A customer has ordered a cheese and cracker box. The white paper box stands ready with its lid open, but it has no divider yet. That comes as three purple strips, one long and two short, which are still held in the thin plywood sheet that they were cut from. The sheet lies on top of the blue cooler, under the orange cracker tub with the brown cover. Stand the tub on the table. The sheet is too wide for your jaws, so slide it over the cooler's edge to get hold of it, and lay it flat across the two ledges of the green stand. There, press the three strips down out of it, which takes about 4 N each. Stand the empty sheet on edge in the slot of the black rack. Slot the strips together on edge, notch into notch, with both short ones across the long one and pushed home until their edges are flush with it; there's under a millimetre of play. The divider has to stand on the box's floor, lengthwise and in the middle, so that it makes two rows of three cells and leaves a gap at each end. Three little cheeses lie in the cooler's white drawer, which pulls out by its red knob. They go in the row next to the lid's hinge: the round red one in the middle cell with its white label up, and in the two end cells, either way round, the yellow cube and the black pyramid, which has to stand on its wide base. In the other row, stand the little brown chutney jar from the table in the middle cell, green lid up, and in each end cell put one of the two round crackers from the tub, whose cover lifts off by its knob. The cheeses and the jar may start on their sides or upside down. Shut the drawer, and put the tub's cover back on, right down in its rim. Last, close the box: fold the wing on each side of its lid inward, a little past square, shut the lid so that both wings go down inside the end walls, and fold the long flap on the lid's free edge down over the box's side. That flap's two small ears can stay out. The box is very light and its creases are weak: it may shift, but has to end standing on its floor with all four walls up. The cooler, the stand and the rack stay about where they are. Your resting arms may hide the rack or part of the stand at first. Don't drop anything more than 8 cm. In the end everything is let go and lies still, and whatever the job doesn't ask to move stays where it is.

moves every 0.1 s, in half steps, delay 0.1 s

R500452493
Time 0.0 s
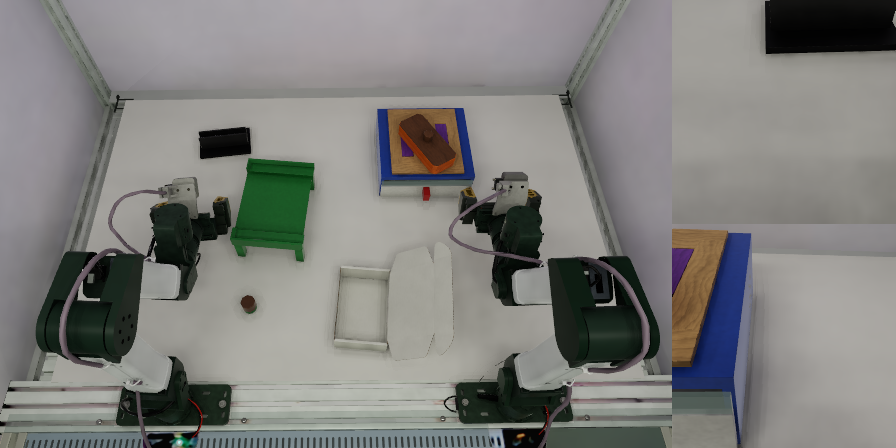C561 R578716392505527596600496496093 L424725391493542591600498508093

R500404486
R485370495491494496491
R471364513479488492491
R456422525457482487494
R445484522438478484500
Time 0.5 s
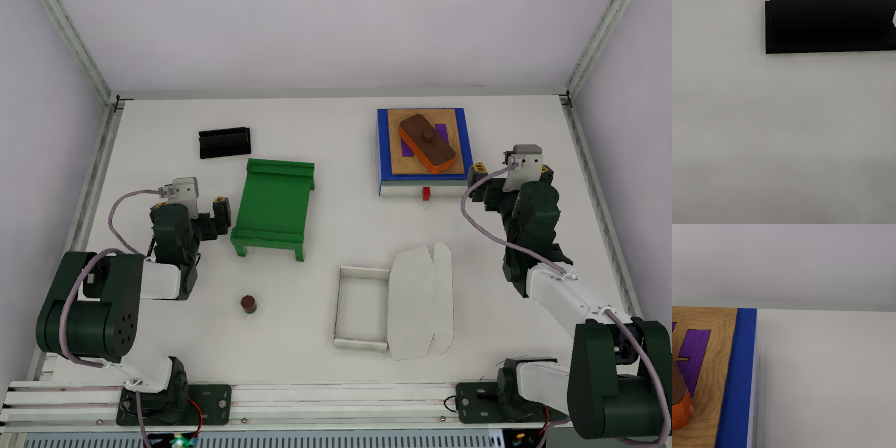C561 R576689394502526597600494499085 L424725391493542591600498508093

R444524516432476481500
R442534517431474479500
R442526517435472482500
R441512518440472483500
R441506515443472484500
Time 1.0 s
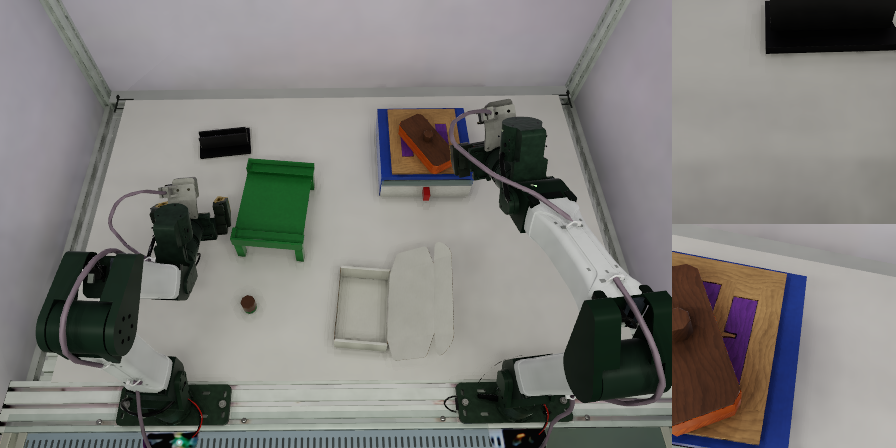C561 R566689403495558581598486516084 L424725391493542591600498508093

R440506514443470484500
R458512498455478488500
R463512493458480489500
R467514488459480488500
R462502500463480490500
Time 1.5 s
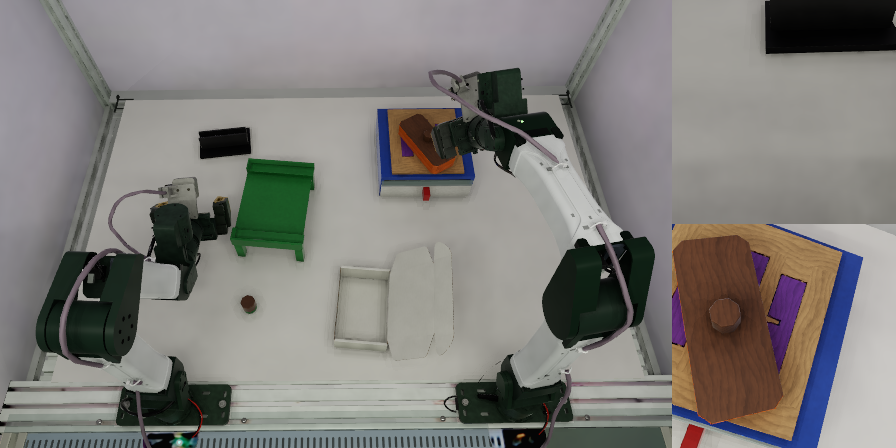C561 R558688408492577563594485531084 L424725391493542591600498508093

R471504495472484494500
R475508487472486494500
R477506486474488495500
R474502495476486496500
R474502492478486495500
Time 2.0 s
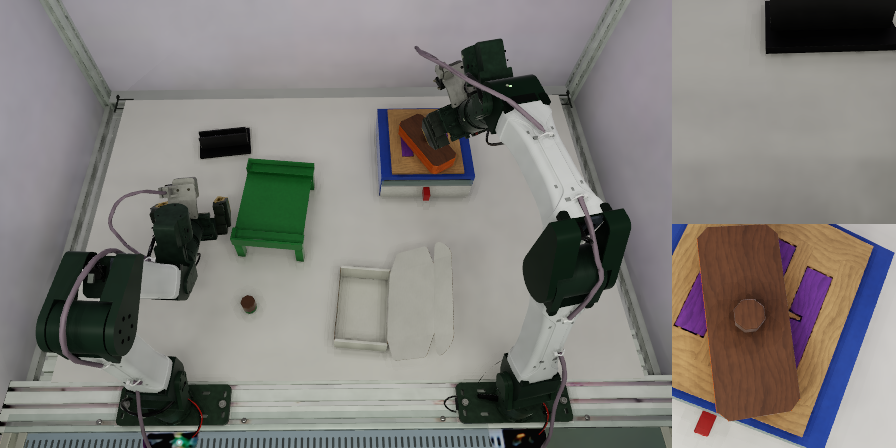C561 R554687411492585553591485538084 L424725391493542591600498508093

R477504489478488495500
R477504489478488495500
R479506489479488497500
R484508486482490497500
R488510481486492500500
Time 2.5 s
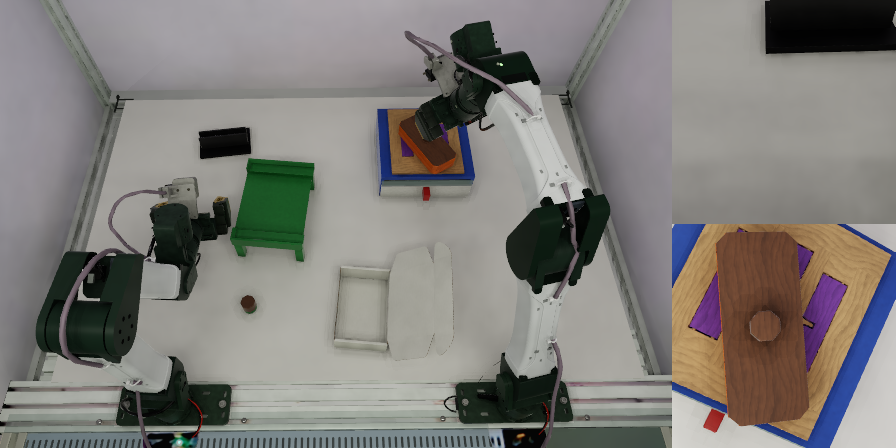C561 R552687413492589546589486543084 L424725391493542591600498508093

R490508480488494500500
R488506484491494501500
R488504489494494501500
R486502490494494501500
R488502491494494501500
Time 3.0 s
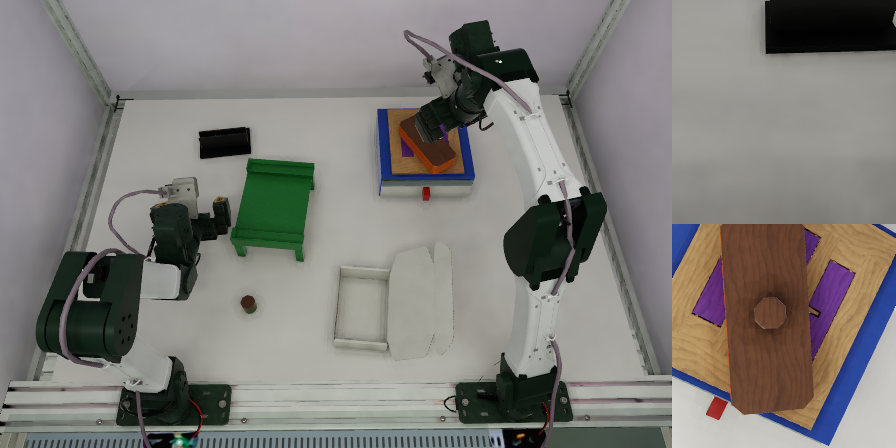C561 R552687412492590543589486544084 L424725391493542591600498508093

R488502491494496501500
R488502491496496500500
R488504491494496501500
R488504491494496501500
R489504493494496501500
R489504493497496502500
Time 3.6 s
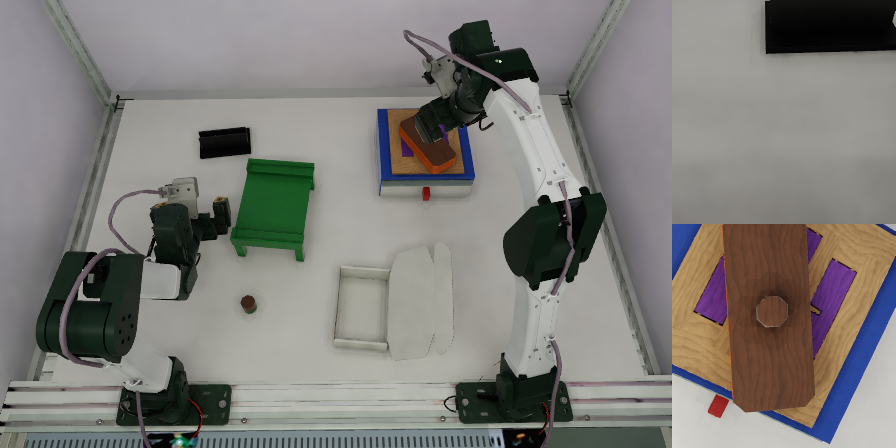C561 R552687412492590543589486544084 L424725391493542591600498508093

R489504493497496502500
R489504493497496502500
R489504493497496502500
R489504493497496502500
R489504493497496502500
R489504493497496502500
R491504494
R497504495
R500504496
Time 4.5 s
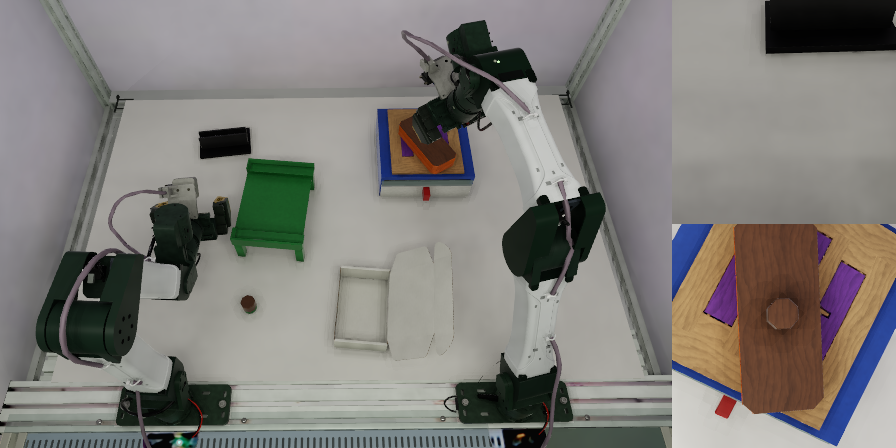C561 R550687411491590543588487545084 L424725391493542591600498508093

R500504496
R500504496
R501504497
R497528511492498503500
R494554528489496505500
R490576541484496505500
R494558536489498505500
R495550538493498507500
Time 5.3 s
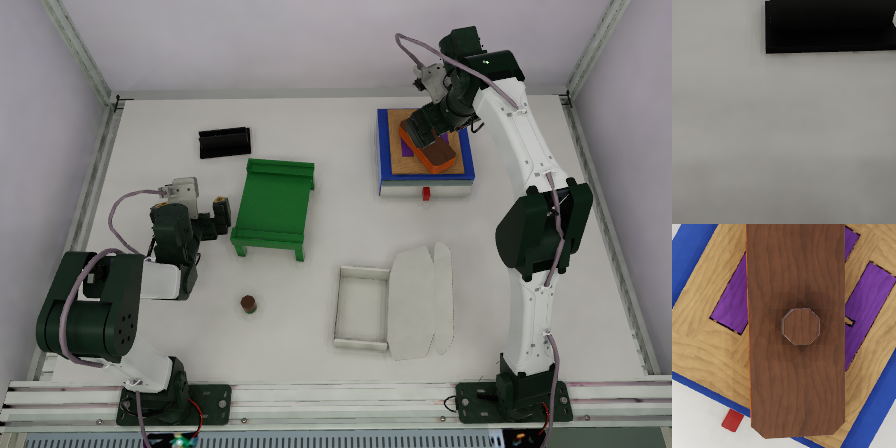C561 R548698415489593534587493548084 L424725391493542591600498508093

R498544542494498509500
R497548549495498510500
R504542537494500509500
R513546520493500504500
R514538515
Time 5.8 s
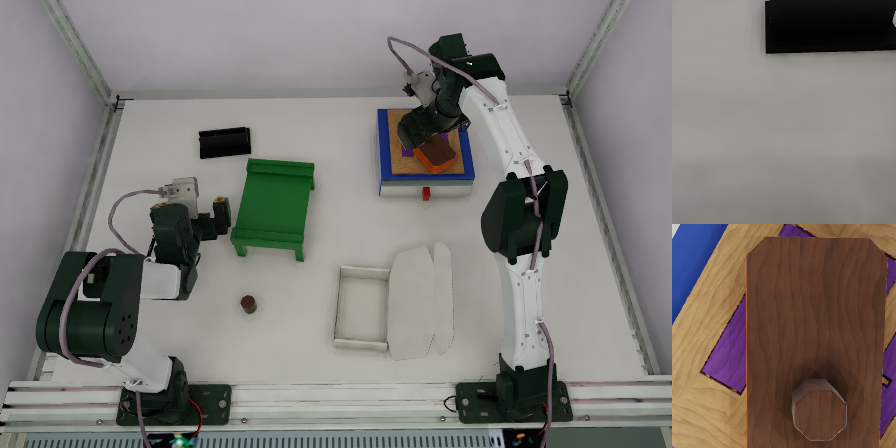C561 R545708421484594529586499550084 L424725391493542591600498508093

R512536516499500503500
R512538516
R512530516
R514532515
R516536511
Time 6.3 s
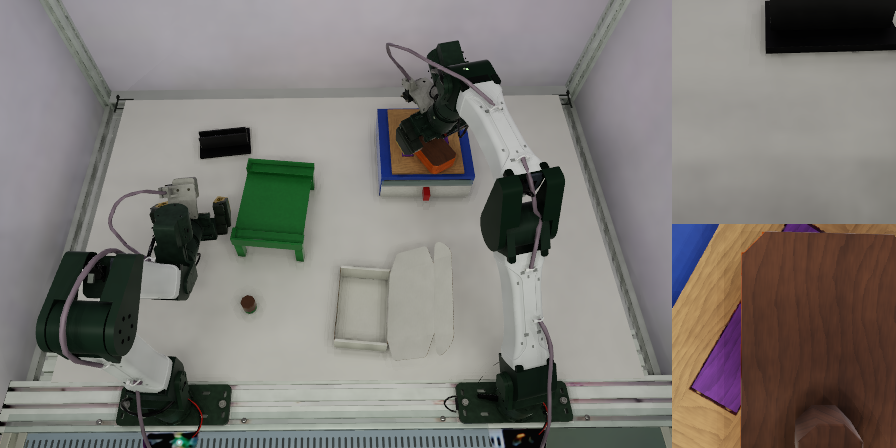C561 R544714421483595528586500551084 L424725391493542591600498508093

R515526512
R516532511
R516536511
R515540509
R517540508
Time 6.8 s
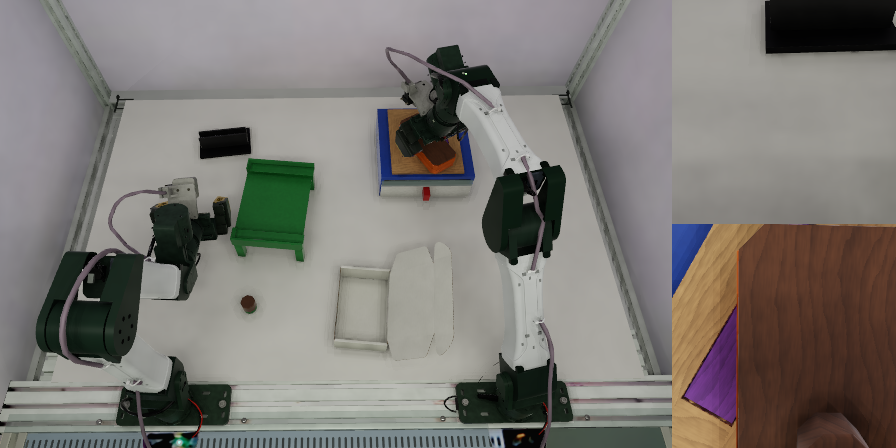C561 R544715422483594530586499551084 L424725391493542591600498508093

R516532507
R514518510
R515514512
R515514509
R514514508
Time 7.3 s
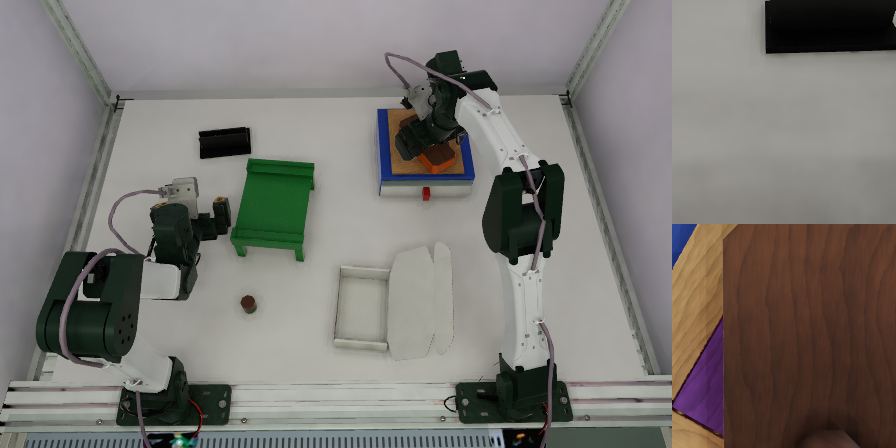C561 R545717422483594530586499551084 L424725391493542591600498508093

R516516507
R516516507
R516514507
R516514507
R514514508
R514514508
R516512507
R514514508
R514512508
R516514507
R514514508
R514512508
R514512508
R516514507
R514512508
R516514507
R514512508
R516514507
R516514507
R516514507
R514512508
R516514507
R514512508
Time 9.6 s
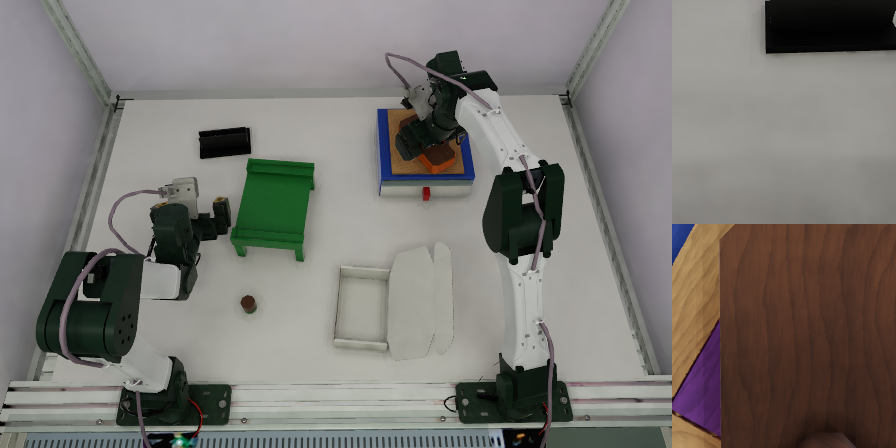C561 R545717422483594530586499551084 L424725391493542591600498508093

R511512507
R510512505
R510510505
R510510505
R510510505
R510510505
R510510505
R510510505
R509510504
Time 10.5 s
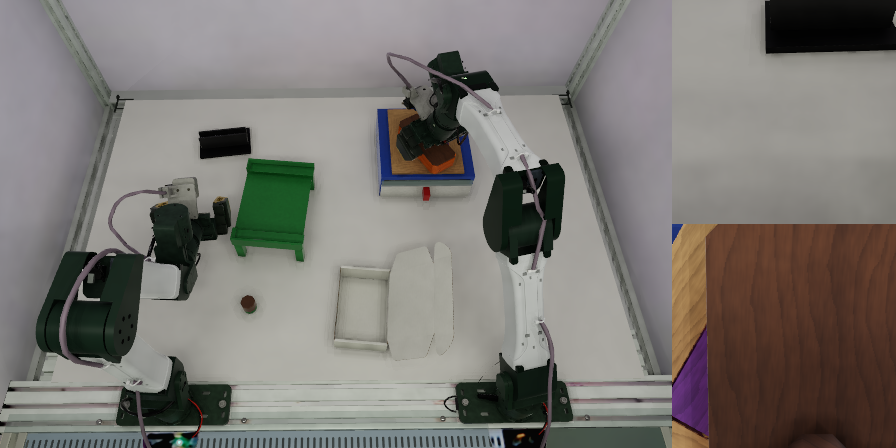C561 R546718422483594530586500551084 L424725391493542591600498508093

R507508503
R507508503
R504508502
R507508503
R507508503
R506508501
R504508502
R507508503
R507508503
R507508503
R506508501
R507508503
R507508503
R507508503
R507508503
R507508503
R504506502
R504504502
R499500503
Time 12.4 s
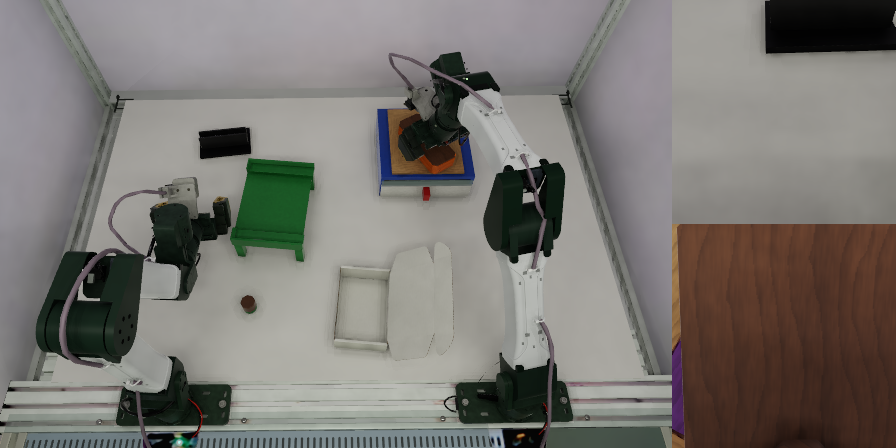C561 R547719423483594529586500550084 L424725391493542591600498508093

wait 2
R498498501501500502495
R498496501501500502495
R498496501501500502492
R500496500500502500492
R500496500500502500492
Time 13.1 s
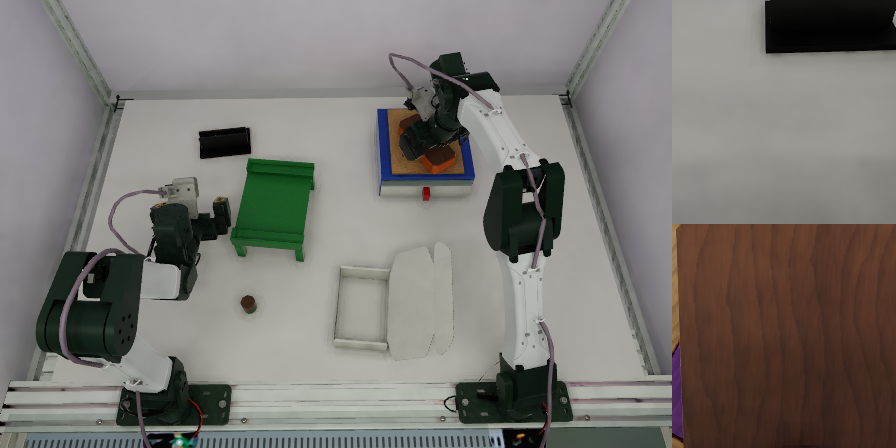C561 R546719423483594529586500551074 L424725391493542591600498508093

R500496500500502500492
R500496500500502500492
R500496500500502500492
R500496500500502500492
R500498500500500500492
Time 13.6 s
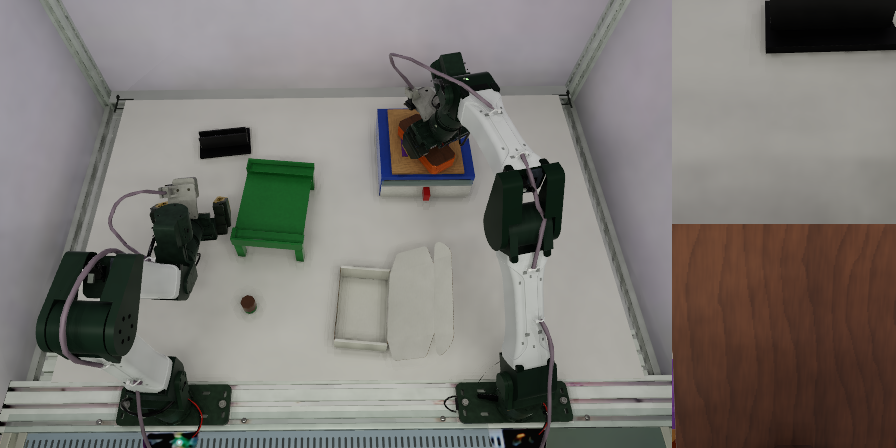C561 R547719423483594529586500550060 L424725391493542591600498508093

R500496500500500500492
R500496500500500500495
R500496500500500500495
R500496500500500500506
hold
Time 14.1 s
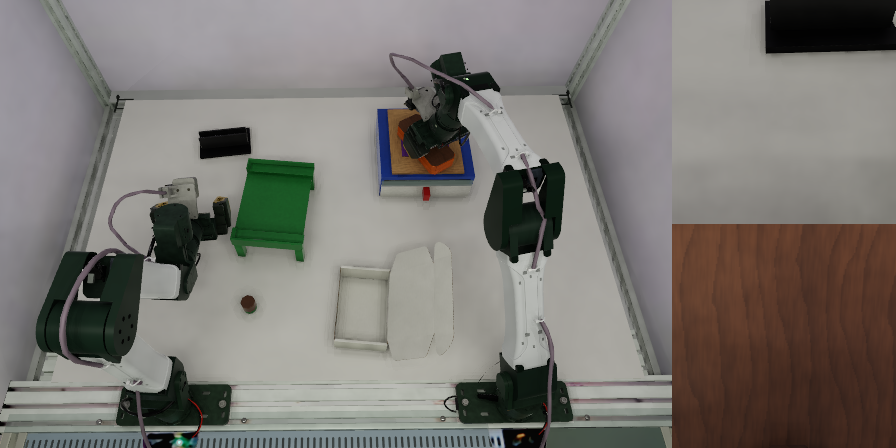C561 R547719423483594529586500550060 L424725391493542591600498508093

hold
hold
hold
hold
hold
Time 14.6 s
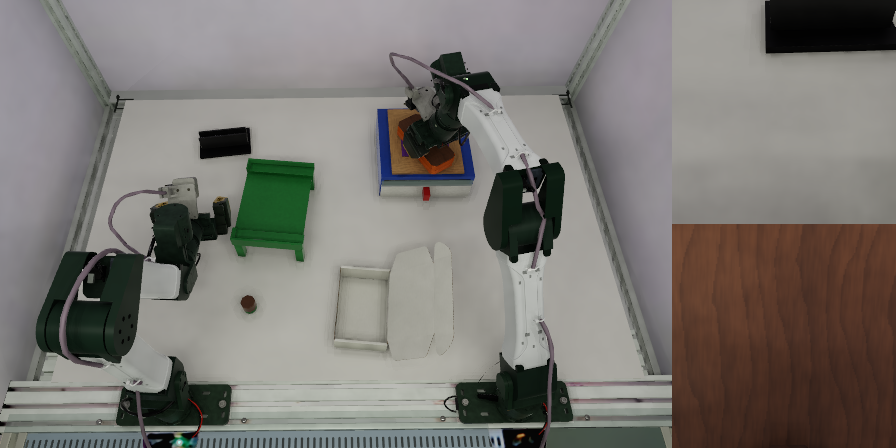C561 R547719423483594529586500550060 L424725391493542591600498508093

R499468498
R501440497
R514424477502514499500
R527424453500528500500
R544448423497542499500
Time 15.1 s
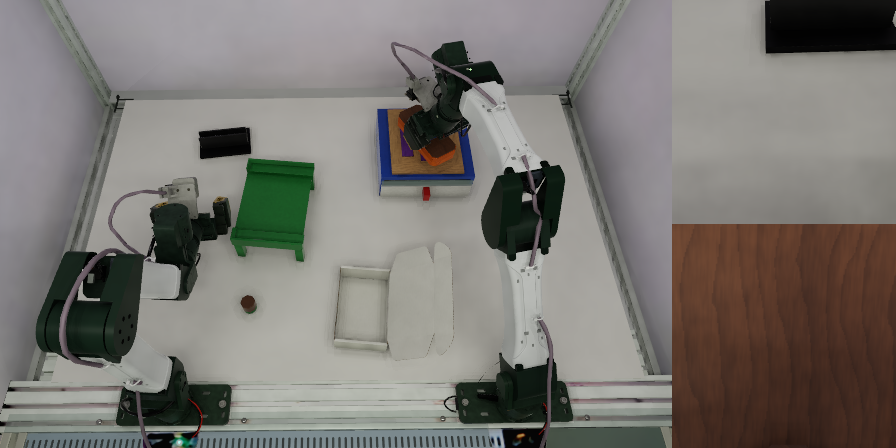C561 R547714422483594529588502548060 L424725391493542591600498508093

R555444414502552499500
R563436423511558498500
R563434442520562497500
R563442449521562496500
R563452447518564496500
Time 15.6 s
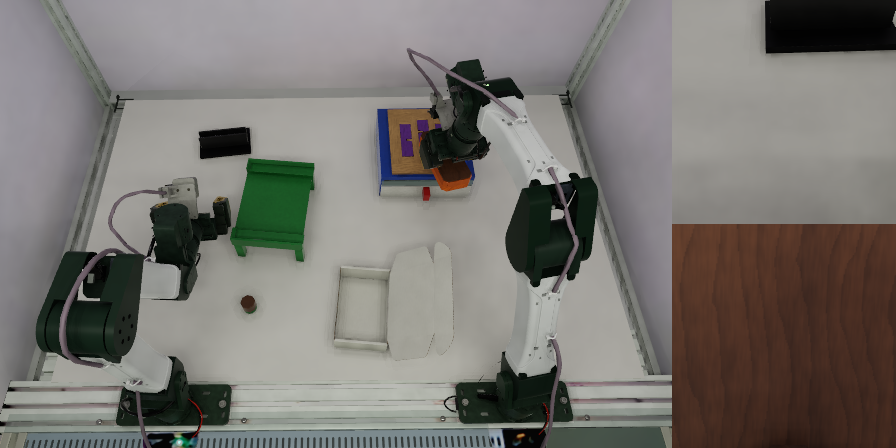C561 R556710403491596525598504520060 L424725391493542591600498508093

R563460442518564496500
R566464440517564494500
R567470437517564494500
R568474439517564494500
R569484436516564492500
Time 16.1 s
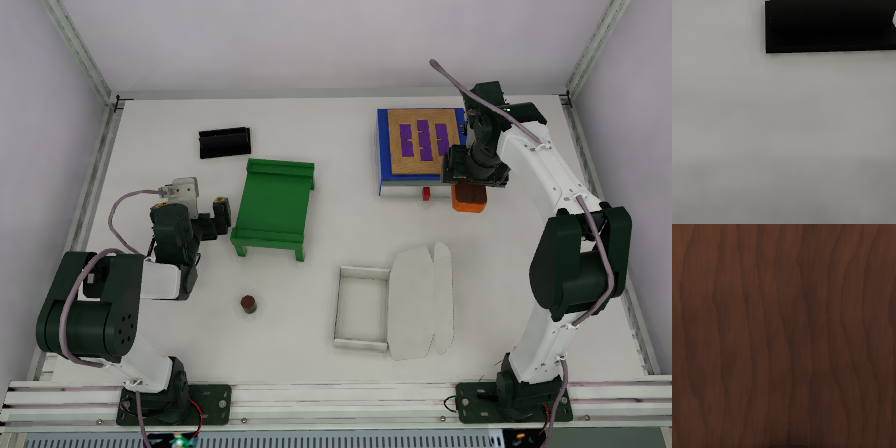C561 R565709389502597526599502485060 L424725391493542591600498508093

R568490435516564492500
R552488458516548492500
R552494458516546492500
R554502455516550492500
R551502457514542492500
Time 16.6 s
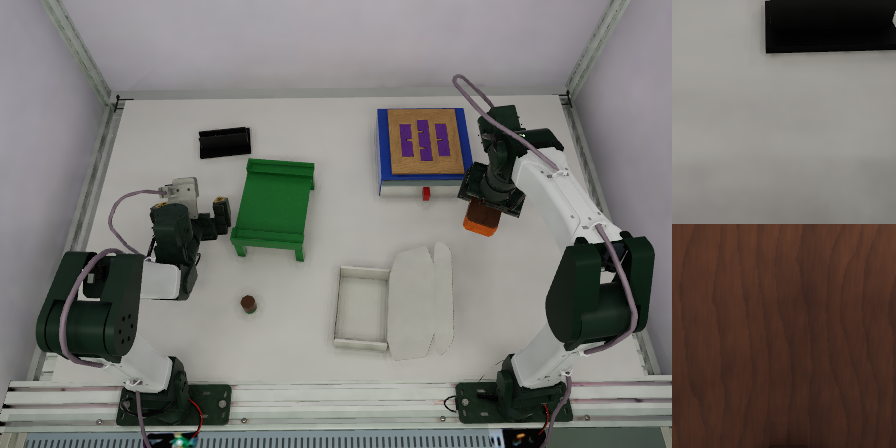C561 R573712378510597524591501458060 L424725391493542591600498508093

R553506453514544489500
R555508452515546491500
R550510455513540490500
R555512452513544490500
R557514451514548489500
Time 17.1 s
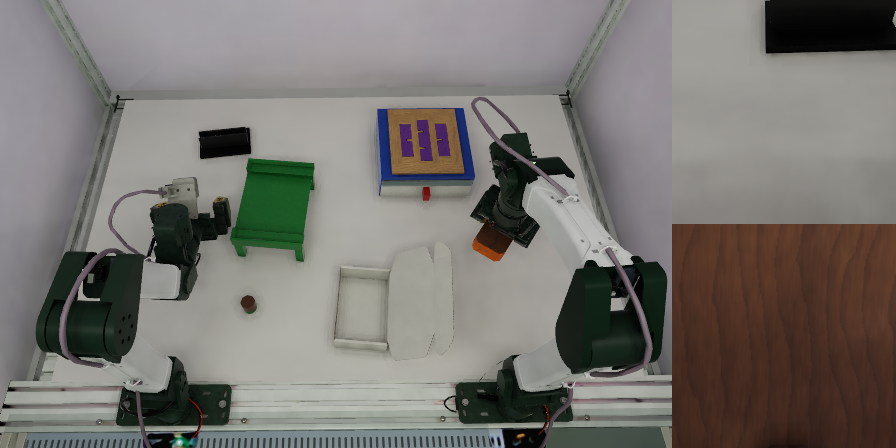C561 R579716368516597521579500439060 L424725391493542591600498508093

R550512455514542489500
R553514448511544488500
R556518449513546487500
R551516454511540488500
R554524450510540486500
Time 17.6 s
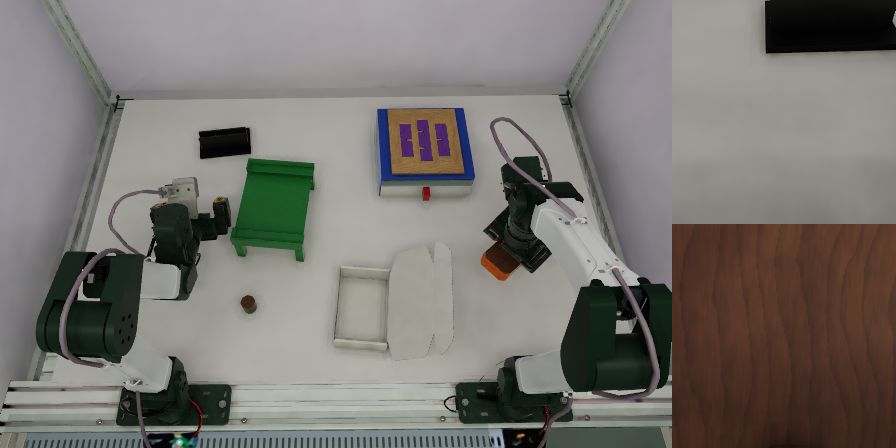C561 R586723357521597516561499421060 L424725391493542591600498508093

R550528455510540486500
R548530456510538486500
R539534469510528486500
R531532485512518485500
R526530496513512487500
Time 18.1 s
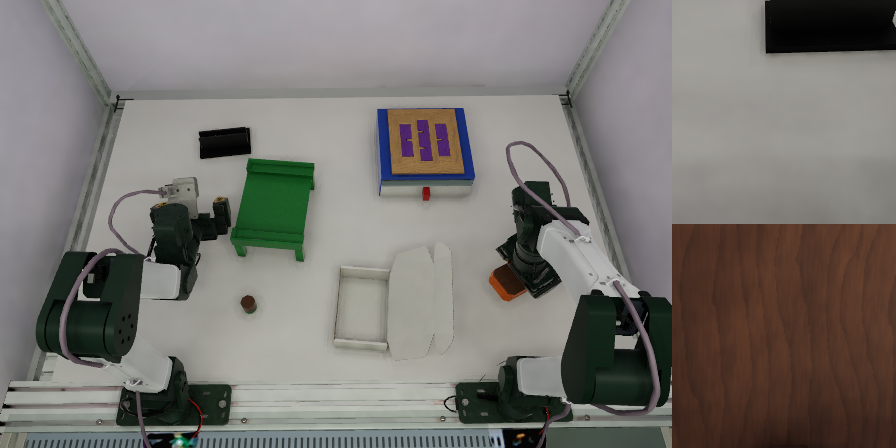C561 R591731350524596511547499412060 L424725391493542591600498508093

R523526500510510486500
R523522500510510486500
R522518498508508486500
R522518494504506488500
R522518494503506486500
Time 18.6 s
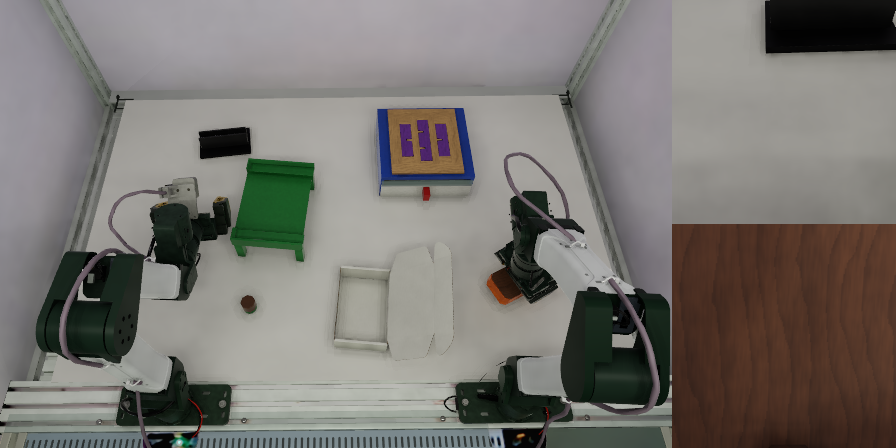C561 R591735351524596514545502411060 L424725391493542591600498508093

R521516492503506486500
R520518490502506487500
R520518490502506487500
R520516490502506487500
R520512487502506487500
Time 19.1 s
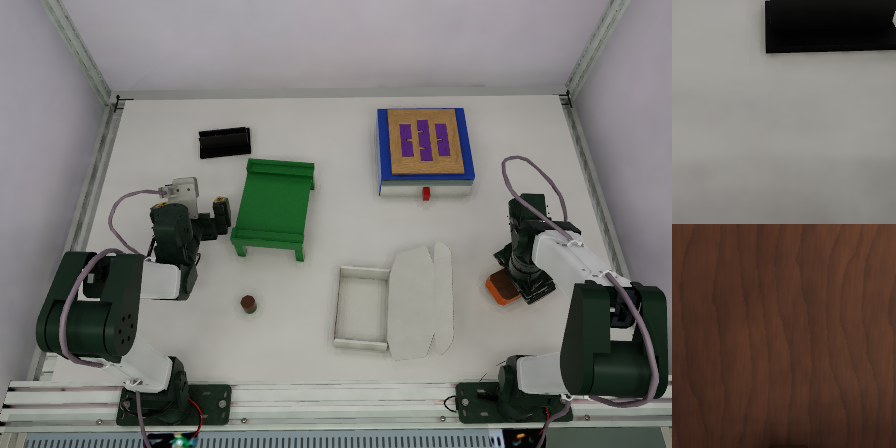C561 R591738351524596514545502411060 L424725391493542591600498508093

R520506487503506486500
R519506486502504487500
R519506486502504487500
R518504484500504488500
R517504485501504490500
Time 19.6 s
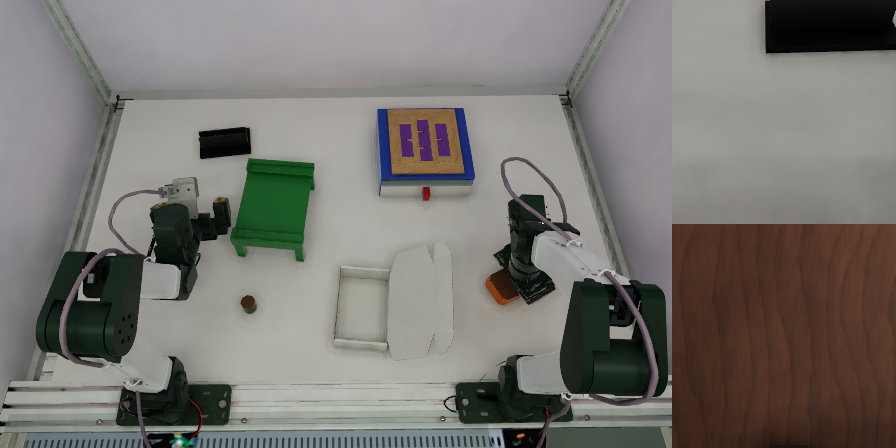C561 R591738352525596515545503411060 L424725391493542591600498508093

R517504485500504488500
R517504485500504488500
R518504484500504488500
R518504484500504488500
R517504485501504490500
R517504485500504488500
R517504485500504488500
R517504485500504488500
R518504484500504488500
R517504485501504490500
R515504486501504490500
R512502485500504493500
R512502485500504493500
R512502485500504493500
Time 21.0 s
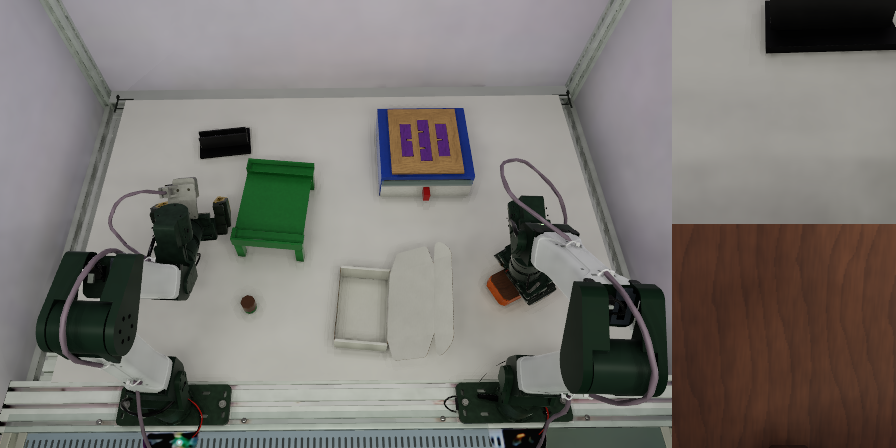C561 R592738352527595516545502411060 L424725391493542591600498508093

R512502485500504493500
R512502485500504493500
R512502485500504493500
R512502485500504493500
R509500488499504494500
R505500490
R503498493
R503498493
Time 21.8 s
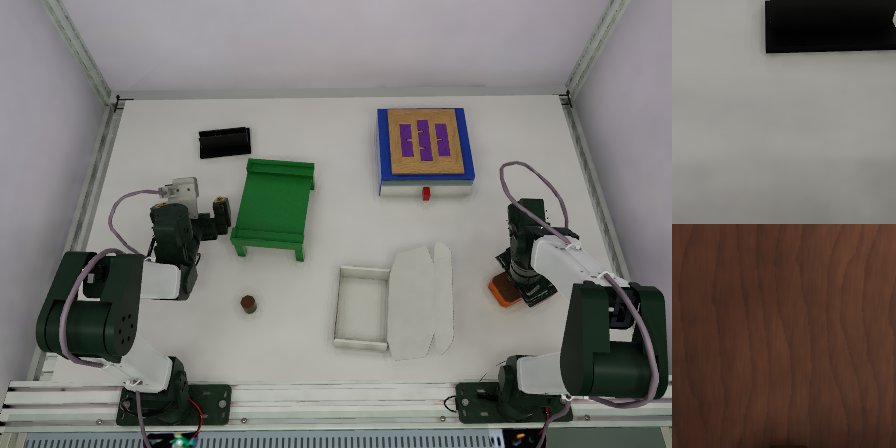C561 R593738351529594516544502410060 L424725391493542591600498508093

R503498493
R503498493
R503498493
R503498493
R503498493
R502498496
hold
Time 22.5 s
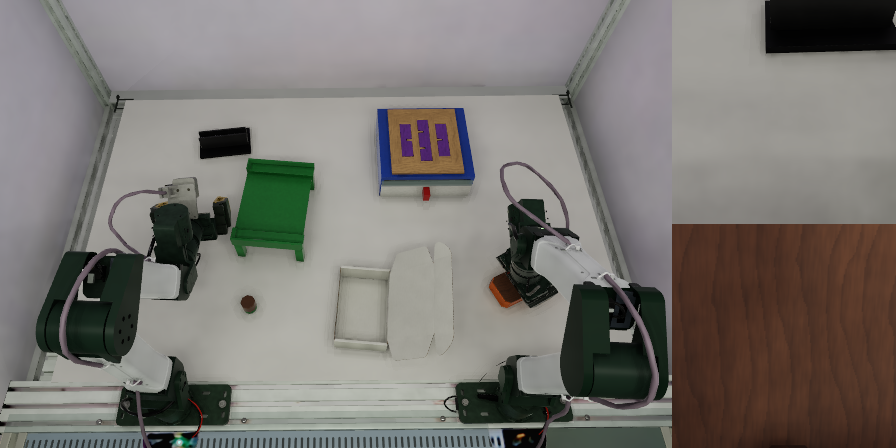C561 R594738350530594515543501410060 L424725391493542591600498508093

hold
R500500500500498500524
R498498501501498502524
R498500501501498502515
hold
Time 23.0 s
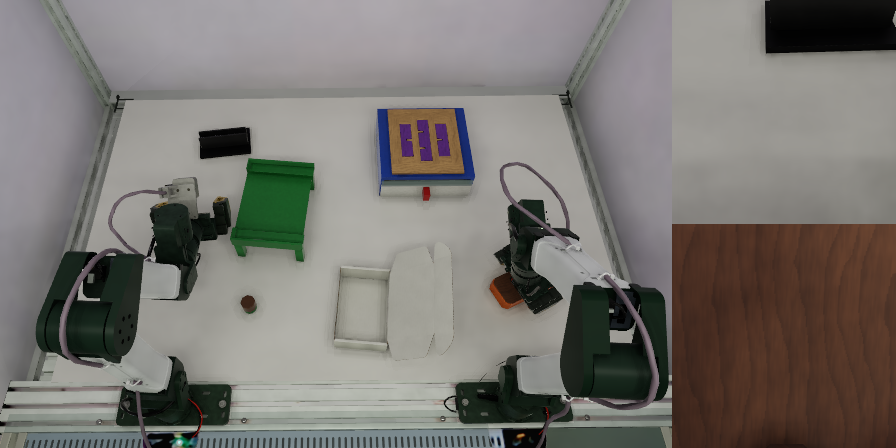C561 R594738350531594515542501409083 L424725391493542591600498508093

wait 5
R497500502
R497500502
R497500502
R497500502
R497500502
R497500502
hold
hold
hold
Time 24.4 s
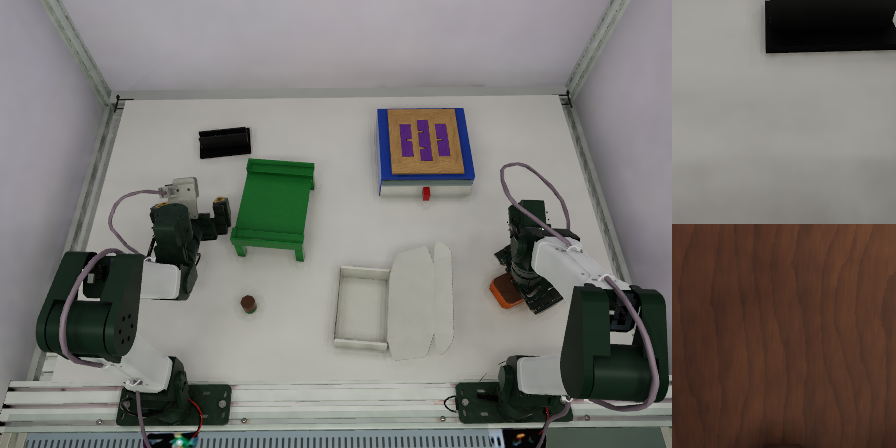C561 R594738350530594515543501410083 L424725391493542591600498508093

hold
hold
hold
hold
hold
R500452500
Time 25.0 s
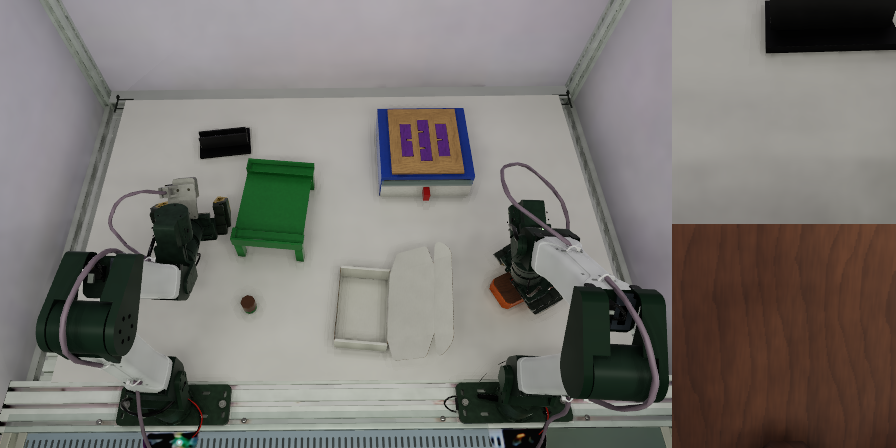C561 R594738350530594515543501410083 L424725391493542591600498508093

R500404500
R491368508497486499495
R483358511493472497495
R471390499483458496492
R465420489475450497492
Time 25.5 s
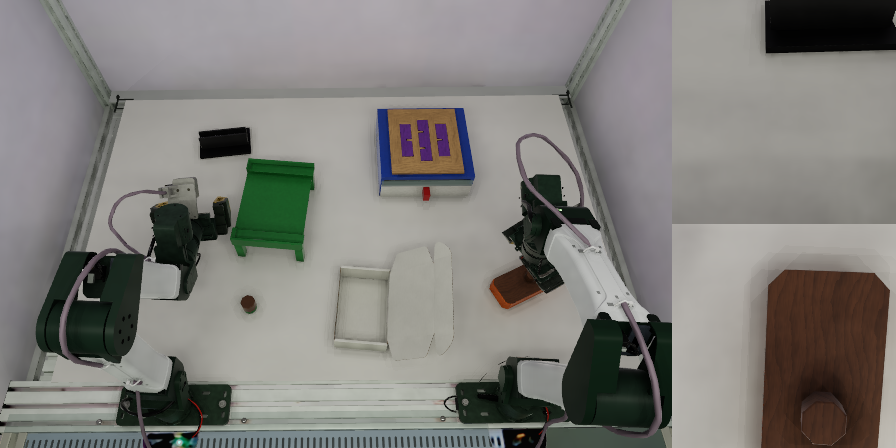C561 R593717355529593523550505414077 L424725391493542591600498508093

R459440490475444497492
R458444498477442498492
R455450504479440497492
R455454507481440495492
R450460507481440495492
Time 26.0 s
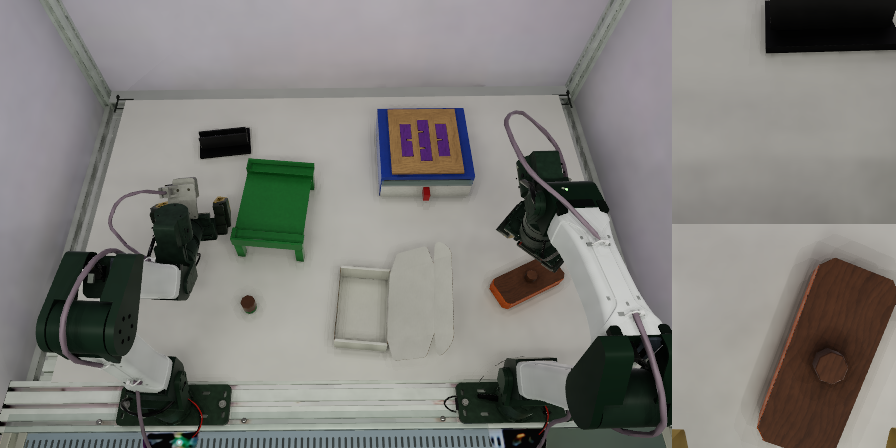C561 R586705356524594523576497435062 L424725391493542591600498508093

R448466507481442495492
R444468509482442497492
R444472509482442497492
R441476508483442496492
R439478507483442496492
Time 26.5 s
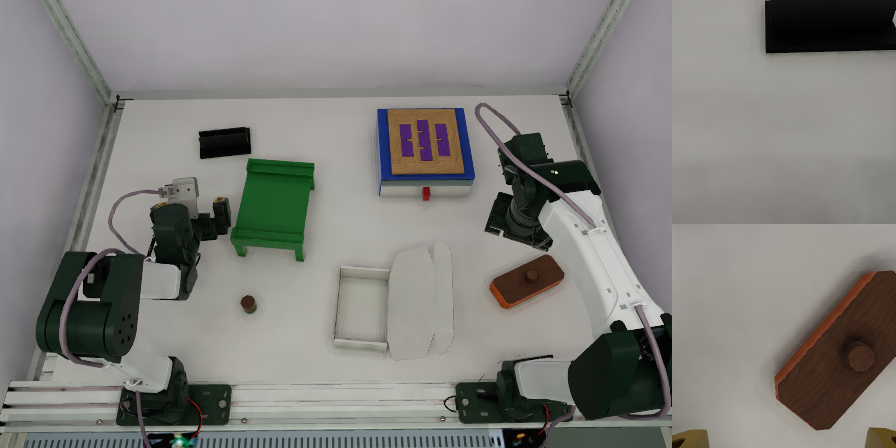C561 R576699358518595524593491466047 L424725391493542591600498508093

R436480507485442498492
R434482508485442498492
R433484506485442498492
R431486507485442498492
R430486505486442497493
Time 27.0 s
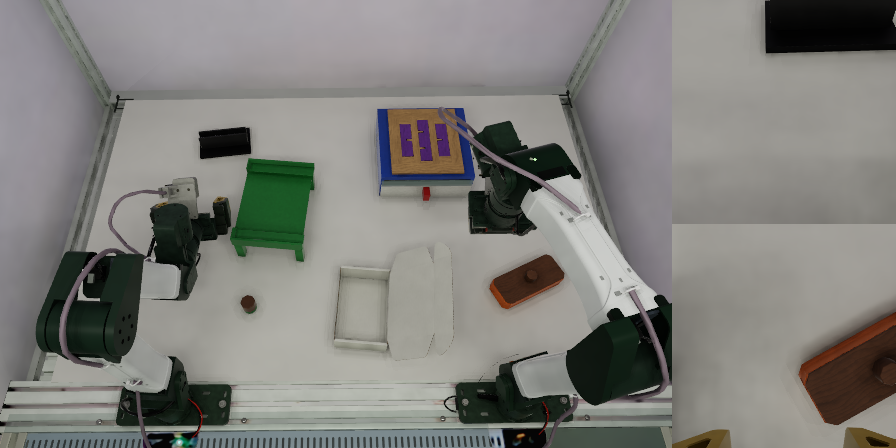C561 R565696359511597522599488501033 L424725391493542591600498508093

R430488505486442497500
R431490503486442497500
R431492503485442498500
R429496499485442498500
R428498498485442498500
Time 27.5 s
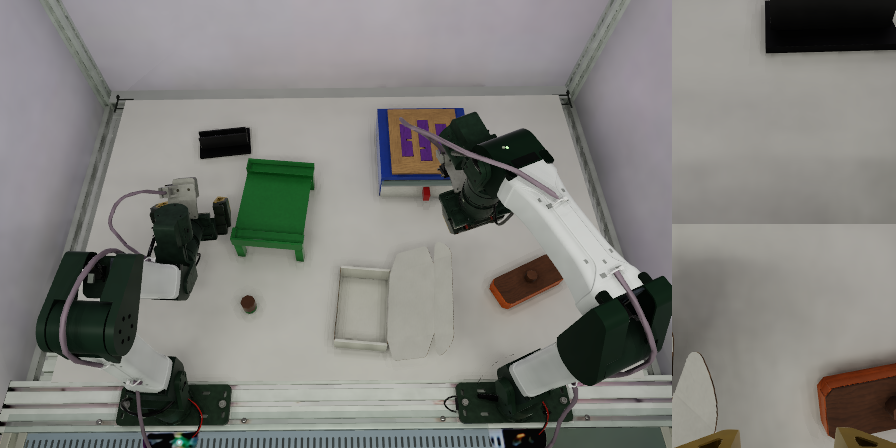C561 R553694361506598520593487535029 L424725391493542591600498508093

R426502494486442497500
R426504494486442497500
R425508490486442497500
R425512490485442498500
R423516486483442496500
